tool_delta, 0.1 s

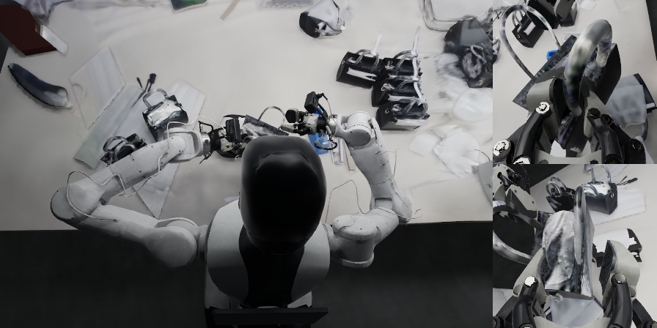R 133 891 460, -95 23 23, 30 33 90, 61. L 7 888 392, 91 33 24, 16 26 -95, 9. Camera 1327, 0 95 32, 100 0 0

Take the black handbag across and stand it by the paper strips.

R499501506500500500499 L500500500500500500491
